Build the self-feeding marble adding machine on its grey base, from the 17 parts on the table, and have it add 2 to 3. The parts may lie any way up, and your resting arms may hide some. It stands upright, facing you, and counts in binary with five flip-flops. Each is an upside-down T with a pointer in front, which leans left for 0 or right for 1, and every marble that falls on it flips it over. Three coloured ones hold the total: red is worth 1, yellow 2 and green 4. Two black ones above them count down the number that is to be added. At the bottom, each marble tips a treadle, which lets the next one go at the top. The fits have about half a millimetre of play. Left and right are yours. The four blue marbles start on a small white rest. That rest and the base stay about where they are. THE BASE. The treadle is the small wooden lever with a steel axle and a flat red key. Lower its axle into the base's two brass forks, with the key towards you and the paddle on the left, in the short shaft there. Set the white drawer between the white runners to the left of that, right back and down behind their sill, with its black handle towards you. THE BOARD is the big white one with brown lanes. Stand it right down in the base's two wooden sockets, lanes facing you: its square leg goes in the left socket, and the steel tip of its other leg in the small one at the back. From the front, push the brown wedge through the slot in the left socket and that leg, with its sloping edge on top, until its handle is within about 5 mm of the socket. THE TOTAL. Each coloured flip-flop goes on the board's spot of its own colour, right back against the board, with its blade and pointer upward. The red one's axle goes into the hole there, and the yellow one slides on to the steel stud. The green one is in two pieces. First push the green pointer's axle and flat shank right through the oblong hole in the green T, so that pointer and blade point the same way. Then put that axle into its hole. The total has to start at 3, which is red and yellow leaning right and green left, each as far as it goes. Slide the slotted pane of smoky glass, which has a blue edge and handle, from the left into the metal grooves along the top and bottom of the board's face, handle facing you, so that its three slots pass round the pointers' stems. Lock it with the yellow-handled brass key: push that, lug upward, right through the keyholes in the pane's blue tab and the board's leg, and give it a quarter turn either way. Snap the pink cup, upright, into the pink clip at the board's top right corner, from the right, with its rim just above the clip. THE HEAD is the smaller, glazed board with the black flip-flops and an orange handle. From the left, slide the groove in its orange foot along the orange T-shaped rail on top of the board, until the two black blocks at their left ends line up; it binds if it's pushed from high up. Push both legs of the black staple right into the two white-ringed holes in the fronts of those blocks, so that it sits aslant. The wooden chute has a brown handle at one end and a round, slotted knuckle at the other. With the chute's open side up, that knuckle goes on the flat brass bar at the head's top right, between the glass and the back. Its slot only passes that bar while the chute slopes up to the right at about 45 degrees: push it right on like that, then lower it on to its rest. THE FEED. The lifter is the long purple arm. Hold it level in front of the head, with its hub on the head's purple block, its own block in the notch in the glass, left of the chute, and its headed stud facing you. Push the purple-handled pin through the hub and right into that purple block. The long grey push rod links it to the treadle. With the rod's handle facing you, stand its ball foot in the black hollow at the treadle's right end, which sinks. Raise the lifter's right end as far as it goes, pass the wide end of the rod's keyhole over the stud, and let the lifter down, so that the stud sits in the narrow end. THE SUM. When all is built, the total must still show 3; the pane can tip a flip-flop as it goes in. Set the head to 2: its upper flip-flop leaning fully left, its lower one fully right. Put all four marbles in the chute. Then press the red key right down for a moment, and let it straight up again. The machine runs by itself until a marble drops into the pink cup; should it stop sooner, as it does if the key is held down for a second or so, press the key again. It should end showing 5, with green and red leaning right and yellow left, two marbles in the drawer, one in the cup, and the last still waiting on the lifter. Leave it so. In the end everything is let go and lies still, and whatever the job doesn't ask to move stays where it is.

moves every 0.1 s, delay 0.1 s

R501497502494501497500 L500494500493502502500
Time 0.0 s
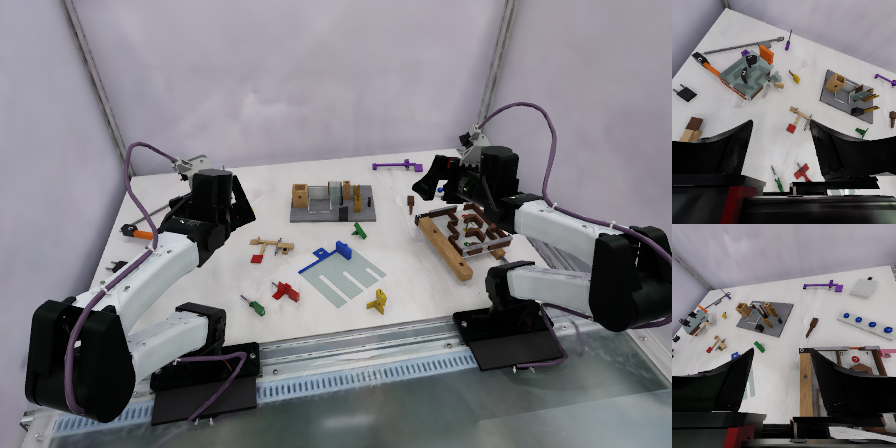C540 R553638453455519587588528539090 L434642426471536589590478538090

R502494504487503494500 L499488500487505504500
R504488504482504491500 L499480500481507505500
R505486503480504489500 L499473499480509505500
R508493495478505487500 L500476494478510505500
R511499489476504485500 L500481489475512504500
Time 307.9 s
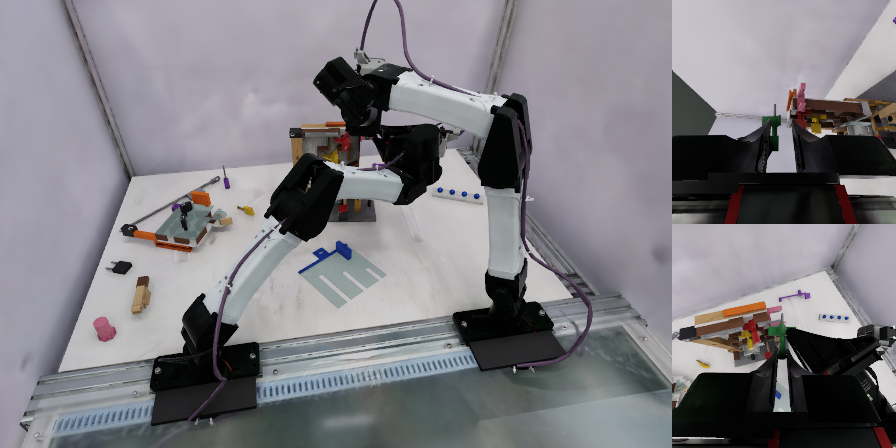C540 R515611472521542589598498478011 L524617477470494595506599509031

L509504482
L508504484
L506505487
L505503489
L505502490
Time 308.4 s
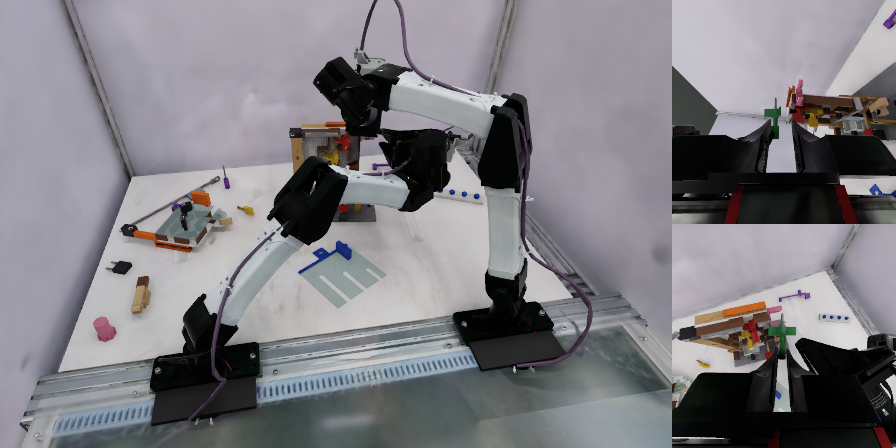C540 R515611472521542589598498478011 L527617473470493595507599509031

L506501490
L507500490
L506500492
L505499495
L503498497
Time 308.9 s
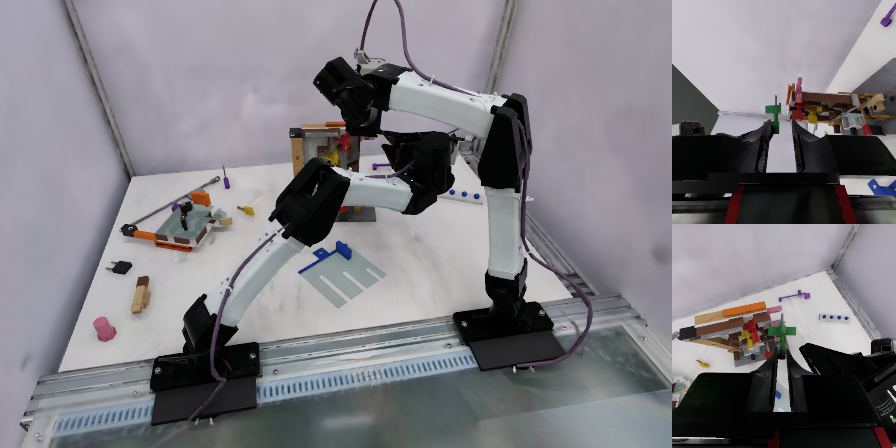C540 R515611472521542589598498478011 L529618470470494595505599508031

L502498497
L502498497
L502497497
L502497498
L502498498
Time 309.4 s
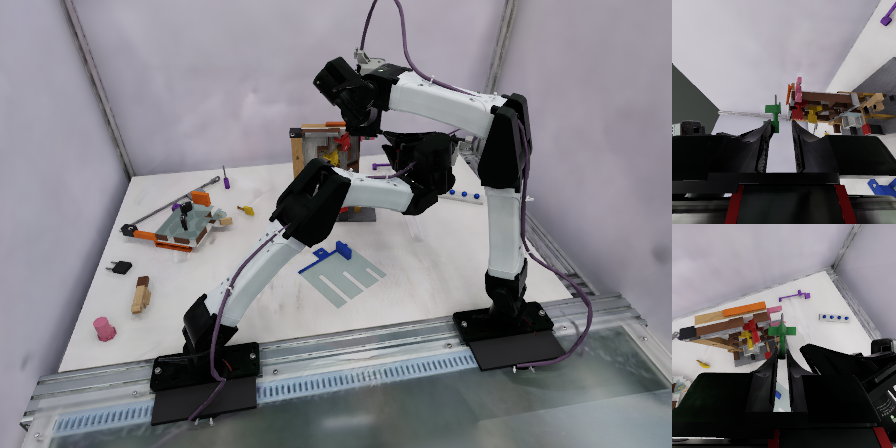C540 R515611472521542589598498478011 L529617470470493595506599509031

L501499499
hold
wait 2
L502503504498504504500
L503505508496508508500
L505514511493511512500
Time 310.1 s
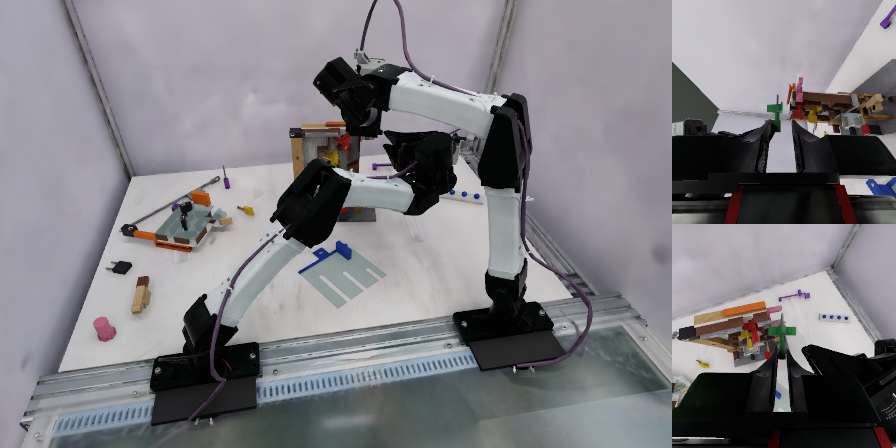C540 R515612471521542589598498478011 L530617470470493595506599509031

L506521514490512516500
L511518507489515515500
L515514502489518512500
L517514494487520510500
L517510489486521507500
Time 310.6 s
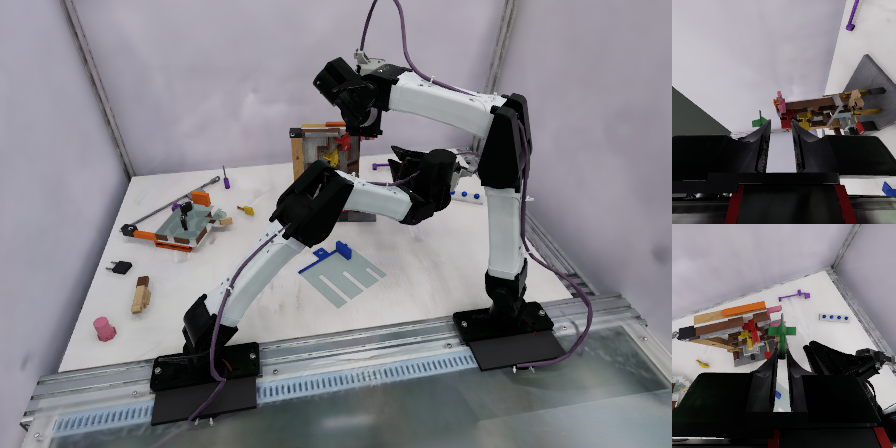C540 R515612471521542589598498478011 L535630472485502599485599496031

L513507485485520504500
L512507481484520502500
L508511478483518502500
L504517477481517502500
L496522475479514503500
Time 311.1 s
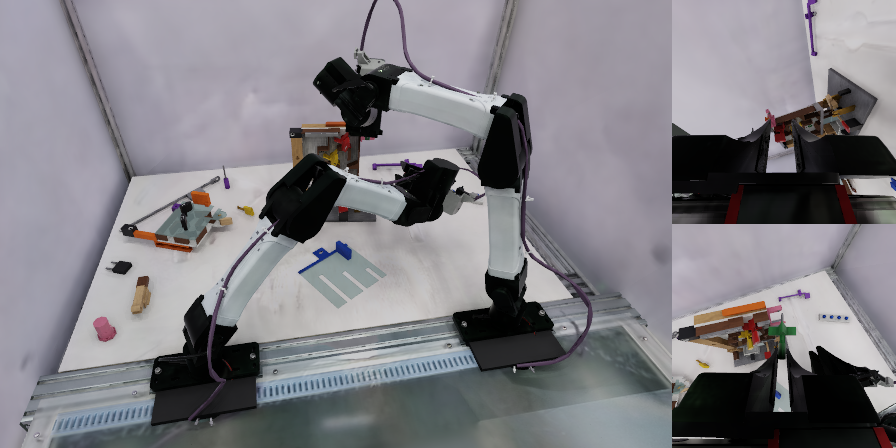C540 R515612471521542588598498478011 L541640467509523597472594481031

L489525474478512503500
L474518482480506502500
L461511490483500501500
L452505498486496500500
L456499501490494499500
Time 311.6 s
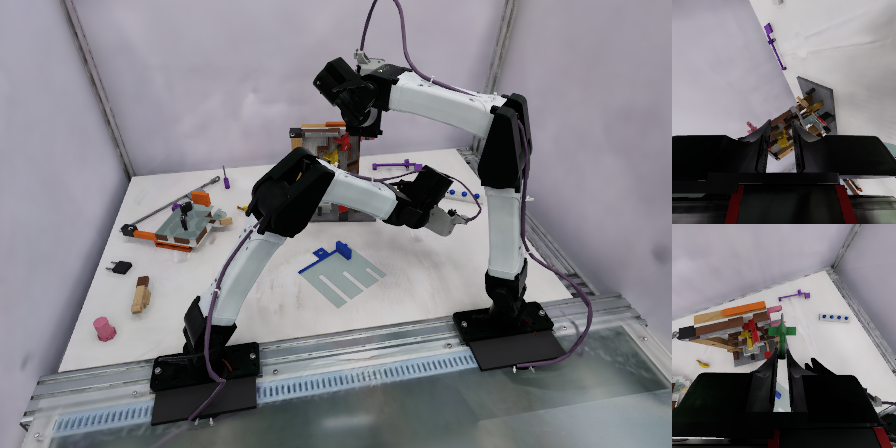C540 R515612471521542588598498478011 L535651460515545588462585463031

L451498502491492499500
L450497499491491499500
L448499495490491500500
L445497493490491500500
L443497492490490500500
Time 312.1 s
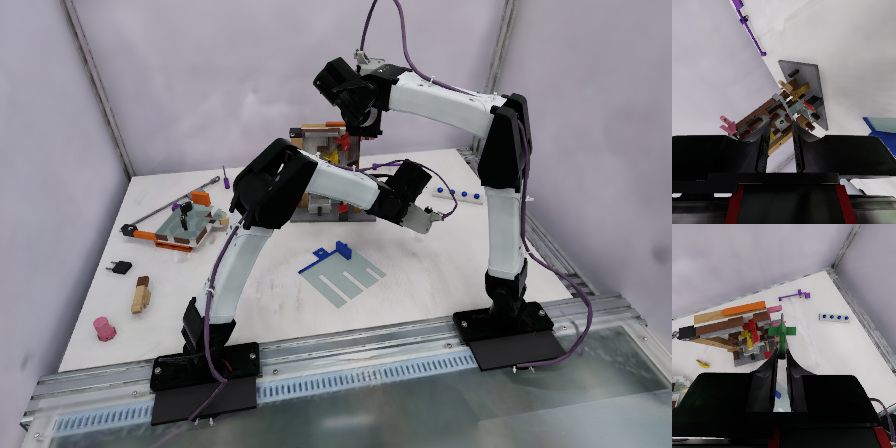C540 R515612471521542588598498478011 L522653462507554584464580452031

L446498491491490500500
L446499489491490501500
L446502486490489501500
L455501486492491501500
L455500485492491500500
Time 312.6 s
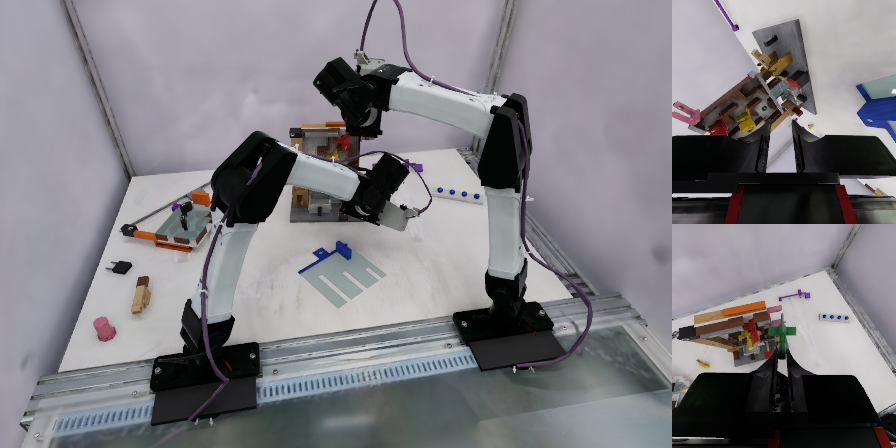C540 R515612471521542588598498478011 L503655460496563577467572439031

L454499484493491500500
L448500481492488499500
L443498480492486499500
L442498478492484498500
L442498475492483498500
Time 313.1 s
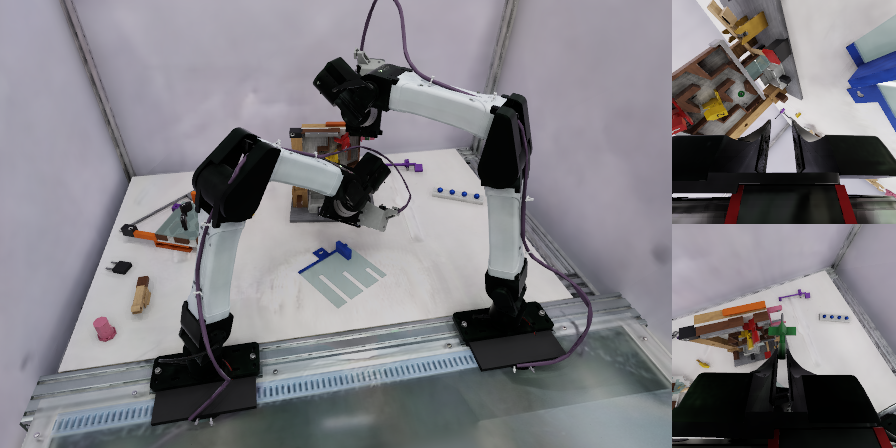C540 R515612471521542588598498478011 L489656456487569571474567430031

L453498477493486498500
L454499474494486498500
L452500472494485498500
L451500471494484498500
L448499469494482498500
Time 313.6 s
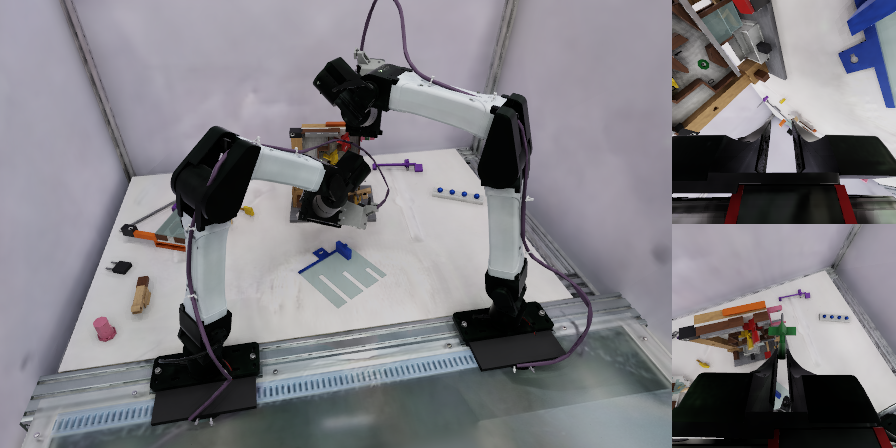C540 R515612471521542588598498478011 L476657450479573565485563424031

L448499467494482498500
L450500465493482498500
L449500462493481499500
L450500460493481499500
L451502459493482499500
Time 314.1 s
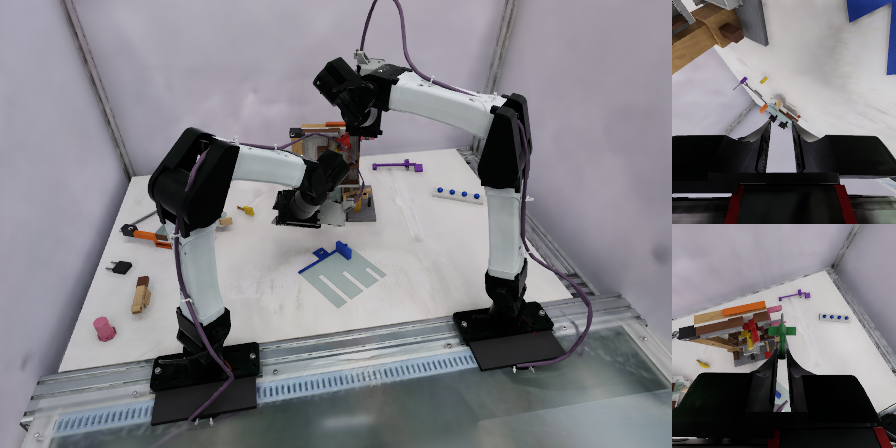C540 R515612471521542588598498478011 L461656443469577556502560420031

L451501457494480498500
L453500457495479497500
L459500461496481497500
L469500469498484496500
L478499478501486494500
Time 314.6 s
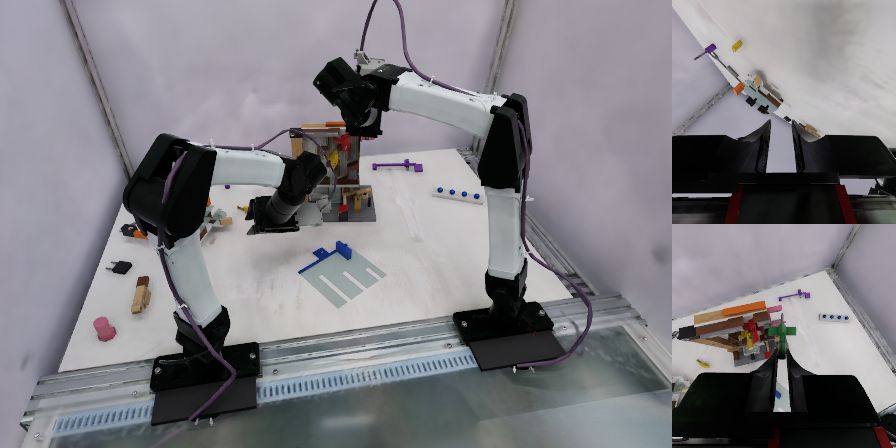C540 R515612471521542588598498478011 L448655433462580546521556420031

L484499485503487492500
L485499488504487491500
L485497489506486487500
L485496491508484484500
L485494492510483482500
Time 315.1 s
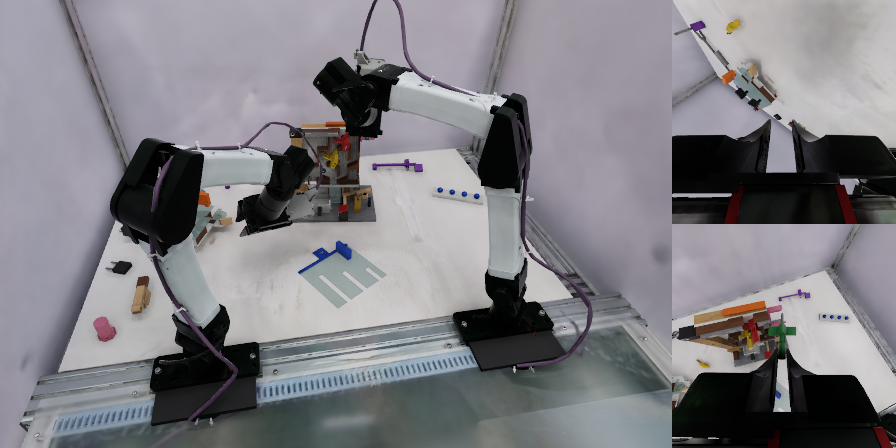C540 R515612471521542588598498478011 L443654431465582546539557428031

L487493494511482481500
L489494494511483481500
L490495494510484482500
L492497494507487485500
L494498494506489488500
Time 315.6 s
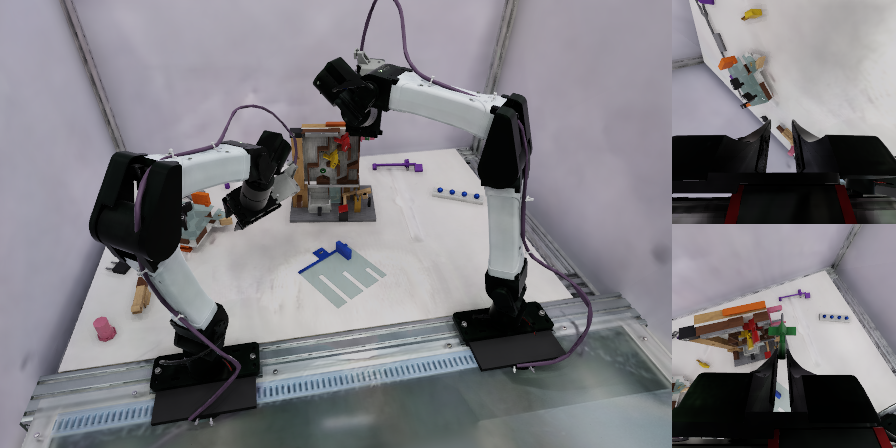C540 R515612471521542588598498478011 L440649432473581552563556446031

L495498494505491490500
L494496495505492491500
L493494495505492491500
L493496495504493493500
L496498495503494494500
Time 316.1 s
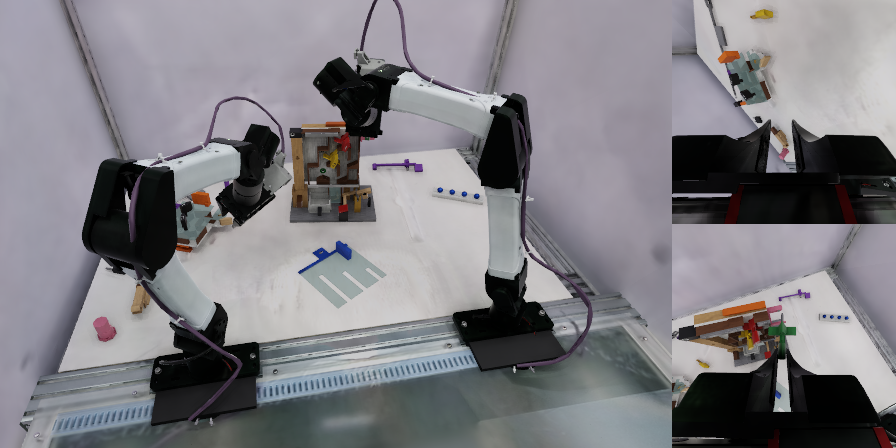C540 R515612471521542588598498478011 L438648432476581554571553453031

L497499495502496496500
L497499495502497497500
L497499495502497497500
L496499495502497498500
L497500495501497498500
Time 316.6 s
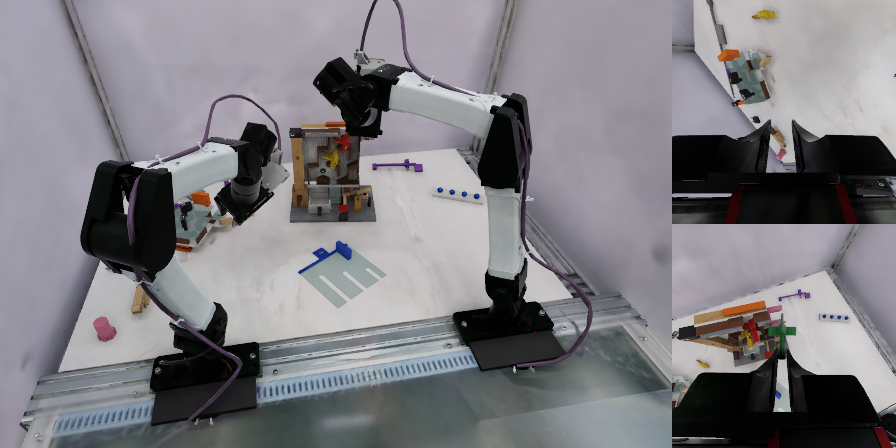C540 R515612471521542588598498478011 L438647432477580555573552456031

L498503495
L499504497
L499504497
L499502499
hold
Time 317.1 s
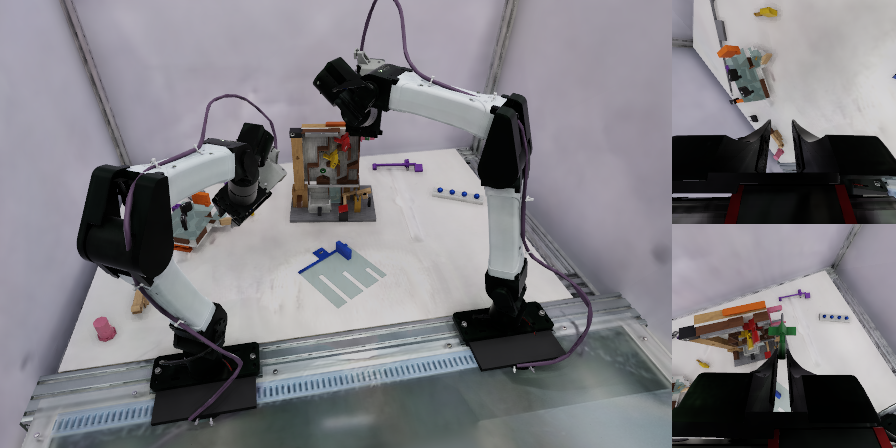C540 R515612471521542588598498478011 L438647431477580555575551457031

L498499500502498497500
L498497500504496494500
L497494501507494491500
L498491503509493489500
L498486505512491486500
L497484506513490484500
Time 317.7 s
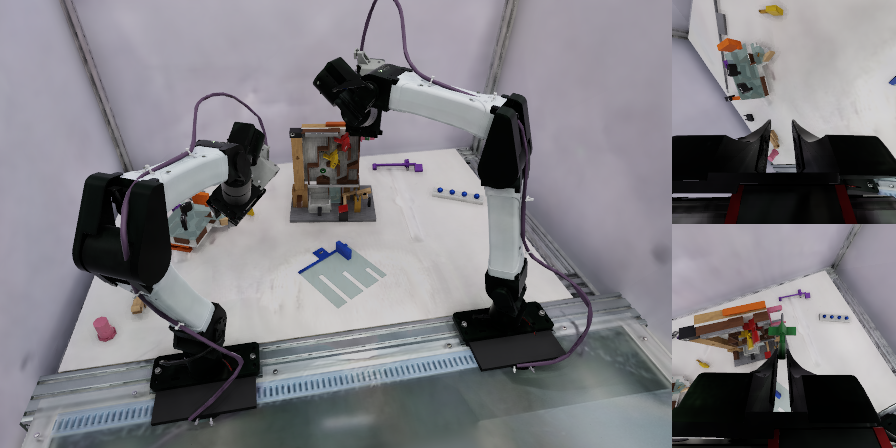C540 R515612471521542588598498478011 L435646430480579558582546467031

L496480507515489482500
L496478507516489481500
L497476507517489481500
L497476507517490481500
L498474507518490481500
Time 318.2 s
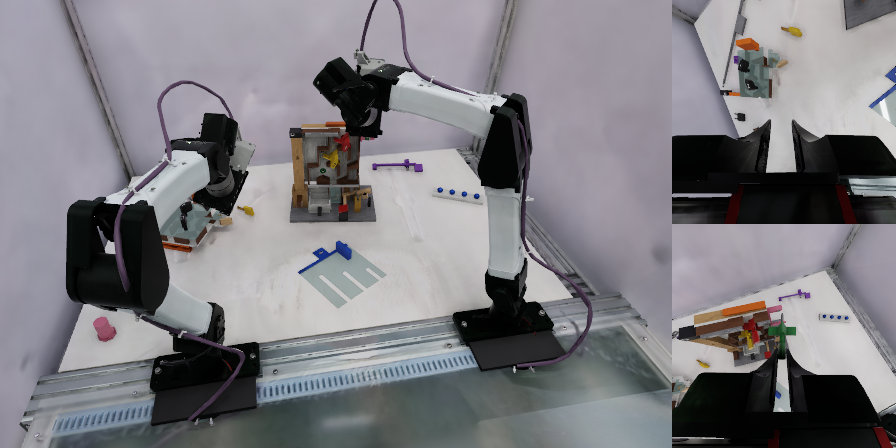C540 R515612471521542588598498478011 L432639431484572568593534487031

L497473507518491482500
L497470506519491482500
L497468506519492482500
R506504486501499499490 L498468505519493483500
R511508473502498498490 L499469505518495485500
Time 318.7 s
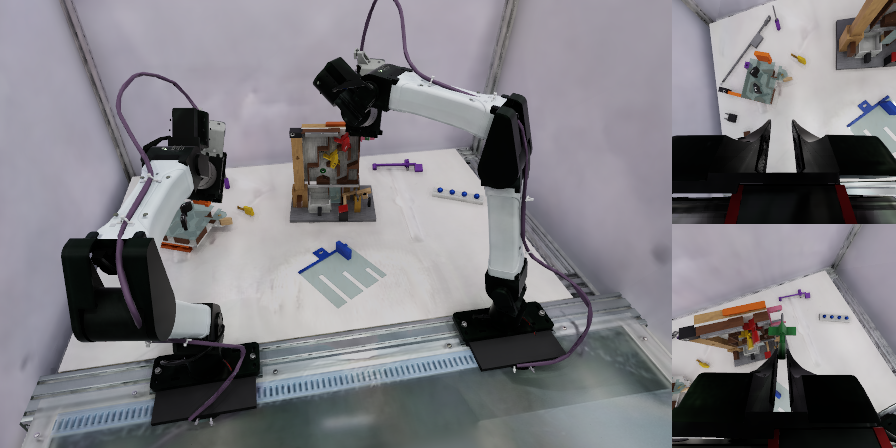C540 R516612471521542588598497478011 L427628430486557581599512509031

R513507471503498499490 L501475505514497489500
R500505478504497499490 L501476504512498491500
R488508491505497499490 L500477504511499493500
R481521498503497495490 L500481504509500495500
R478533499501496491490 L501484505507501497500
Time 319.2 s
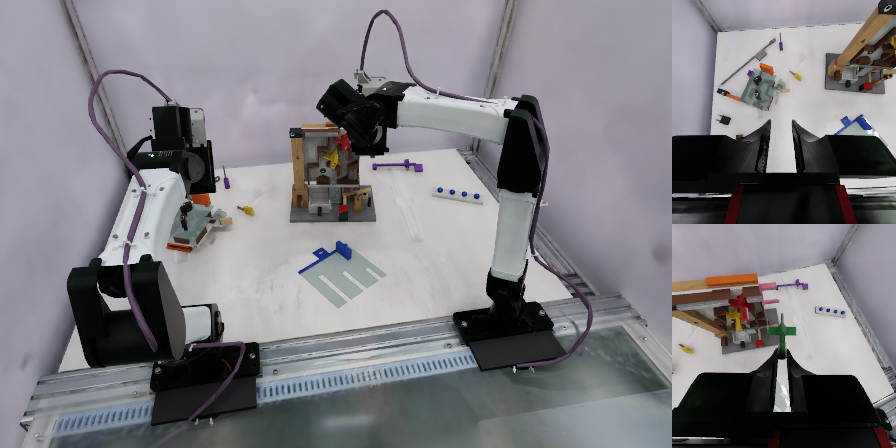C540 R517621462518544588598490485011 L426622429487548586599499516031

R473537500500495489490 L504488507505502499500
R471540500500495489490 L504491507504502500500
R470538500501494490490 L503491507504501500500
R478525501502496493490 L501491507504501500500
R476522501503496494490 L501492506503501500500
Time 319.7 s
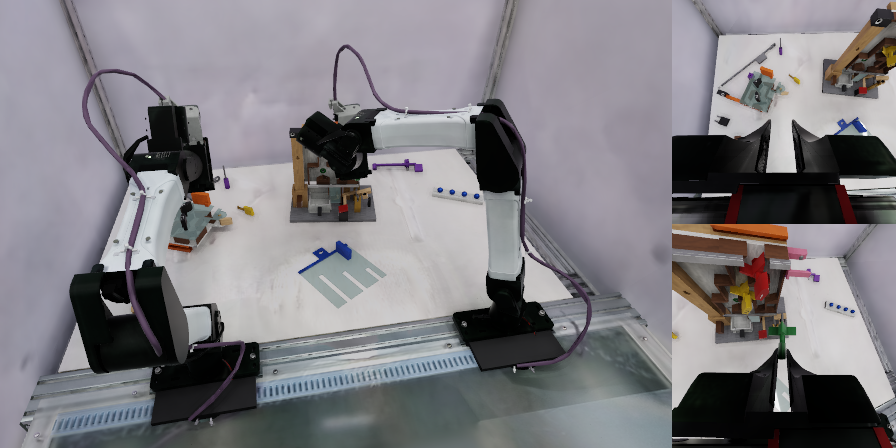C540 R508635461516546587598479492011 L426621429487547588599498516031

R471520503504496495490 L501494505
R469520503504495495490 L501495503
R465522506503495495490 L500495502
R465515509503495497490 L500494501
R467509511503496499490 L500495500
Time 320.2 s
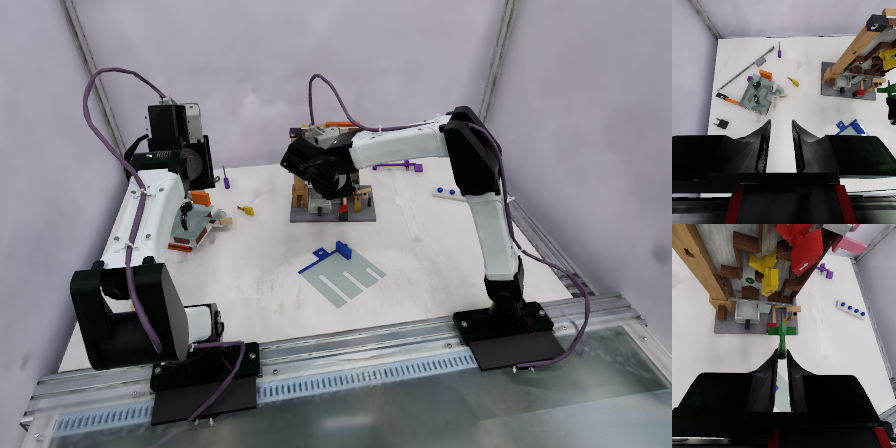C540 R499647460514546588596471499011 L426620431488545588599497515031

R470507510502497500490 L500497500
R476505507502497500490
R479503508
R483502508
R484501510501499500490
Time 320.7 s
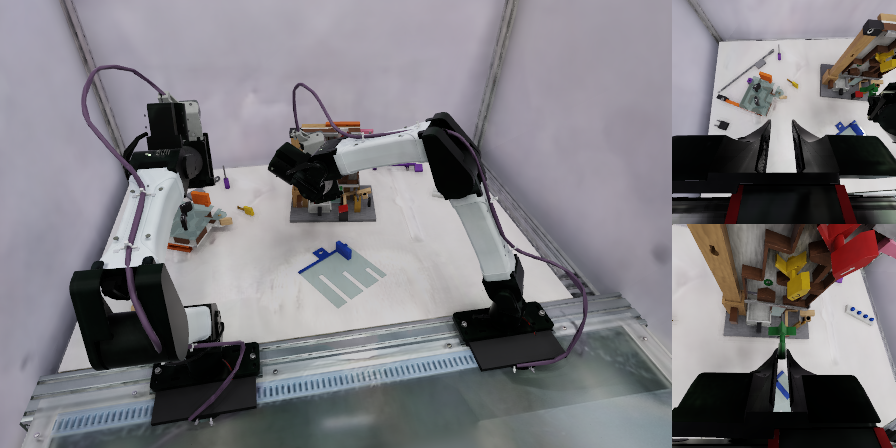C540 R492651463513545588595470502011 L426619431488545589599497514031

R485501510
R487501511
R491503510
R492503510
R493502509
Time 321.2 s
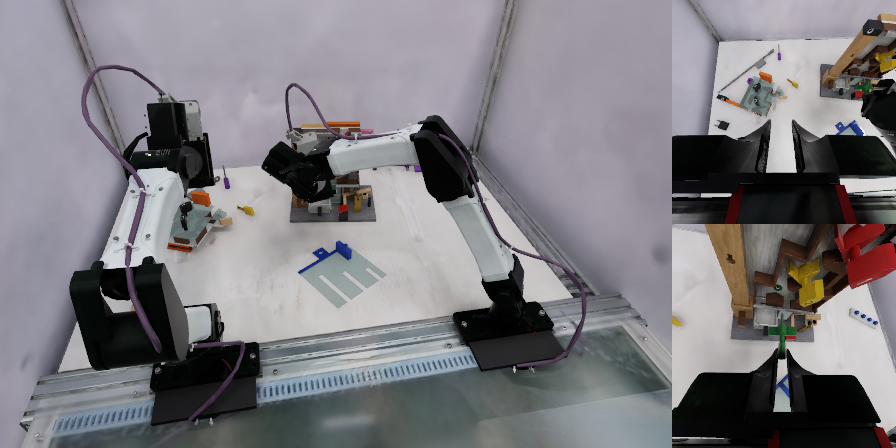C540 R489651465512545588595469502011 L426619431488545589599497514031

R493501508
R493500506
R494500505
R494500505
R494500505
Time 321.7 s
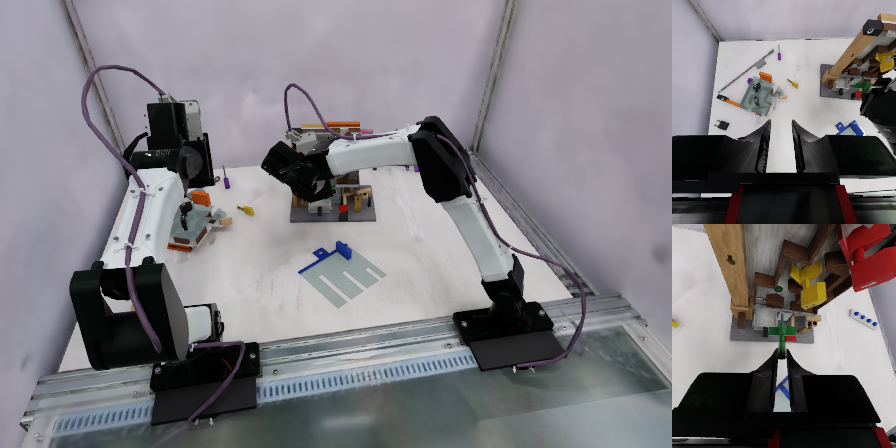C540 R488652466512545588595469502011 L426619431488544589599497514031

R494500504
R496500503
R498500502
hold
hold
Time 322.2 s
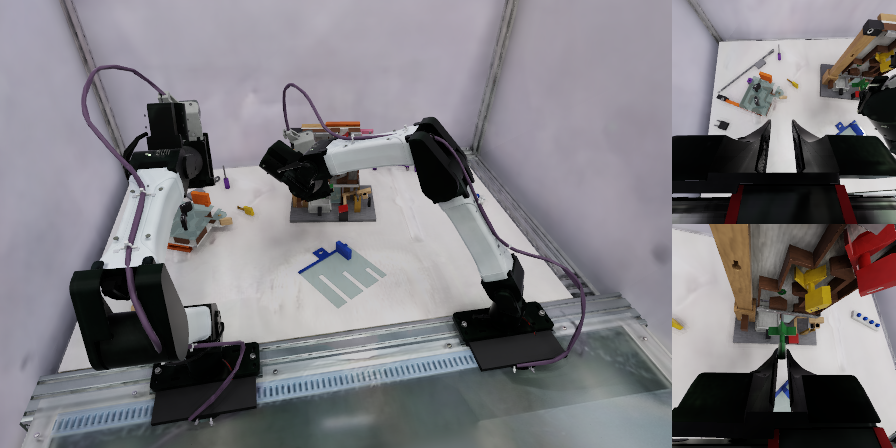C540 R487652467512545589595470503011 L426619431488544589599497514031

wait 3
R500500502
R500500505
R500500506
R500500508
R500501508
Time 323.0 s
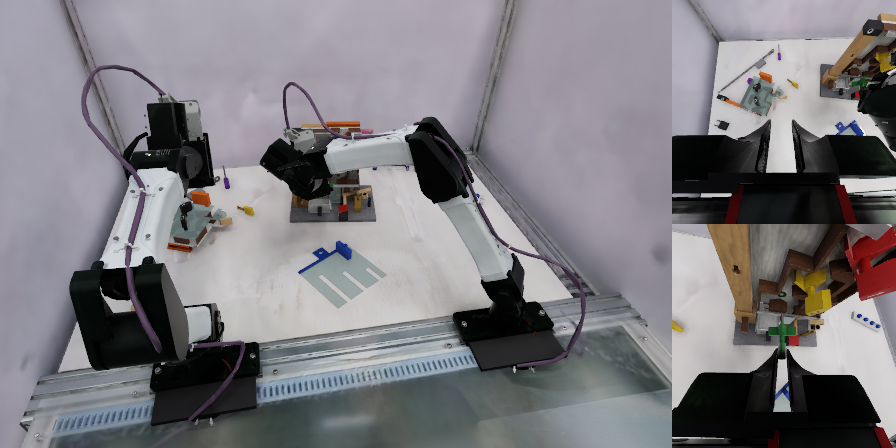C540 R487652469512545589595470502011 L426619431488544589599497514031

R500501507
R500500504
R499500502
hold
hold
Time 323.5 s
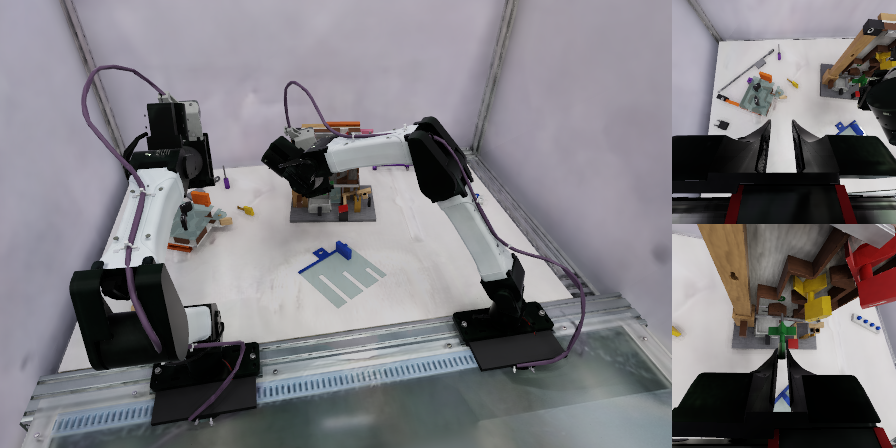C540 R487652471512545589595470502011 L426619431488545589599497514031

R499500502
R499500504
R500500507
R500500508
R501500507
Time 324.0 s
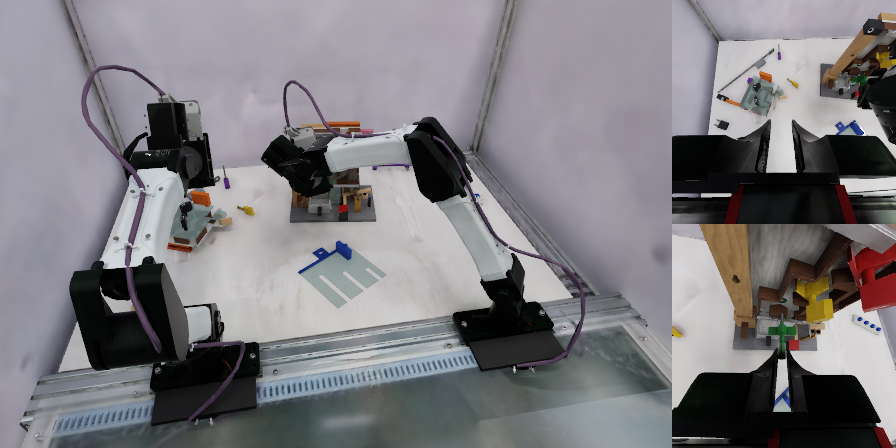C540 R487652472512545589595470503011 L426619431488545589599497514031

R500500504
hold
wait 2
R499500502
R499499504
R499499505
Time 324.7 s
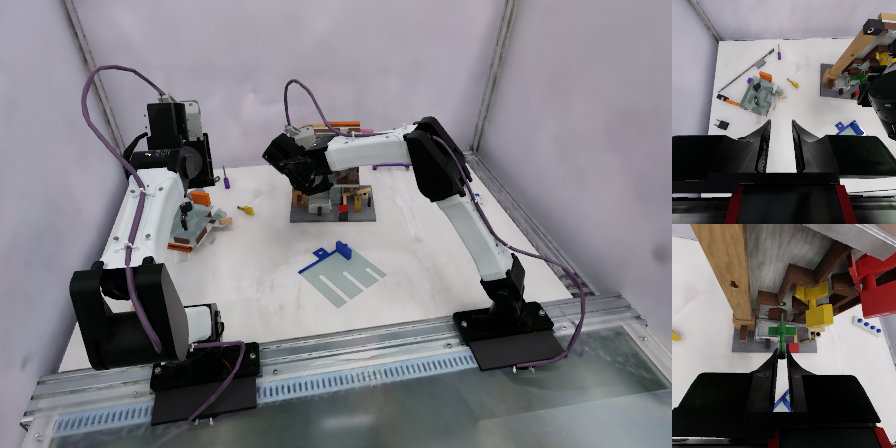C540 R487652473512545589595470503011 L426619431488545589599497514031

R500499506
R501500505
R501500503
hold
hold
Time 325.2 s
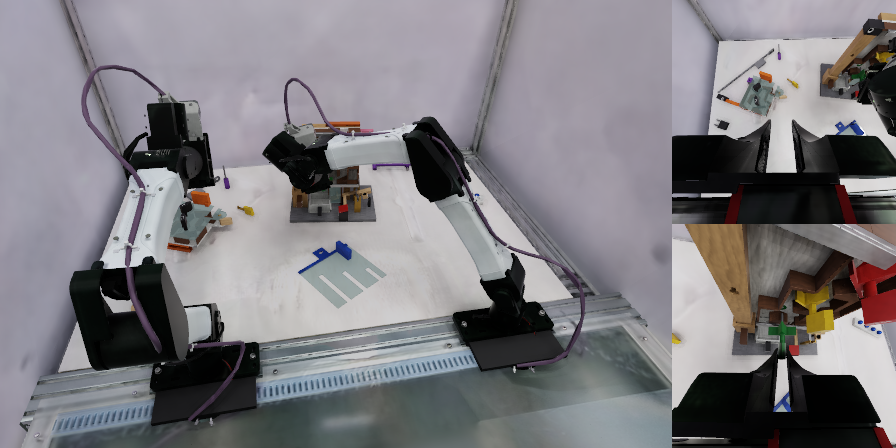C540 R487652475512545589595470503011 L426619431488545589599497514031

R500500501
R501500502
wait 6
R500500502
R500500504
R500500506
